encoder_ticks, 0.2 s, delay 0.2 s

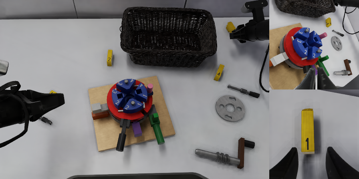R joints -9 137 -105 34 29 -49, 593 -362 35, 62 17 -77, 25 -97 0, 31. L joints 9 55 -34 -66 60 50, 230 159 241, 48 -73 -49, -34 -67 66, 0. Camera -9 9 698, 50 -1 -87, -1 -100 1
1940,3605,855,2430,2377,1492,31,2146,2674,1665,1300,2728,2615,0

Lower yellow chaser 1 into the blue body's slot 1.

1949,3629,814,2412,2375,1511,31,2146,2674,1665,1300,2728,2615,0
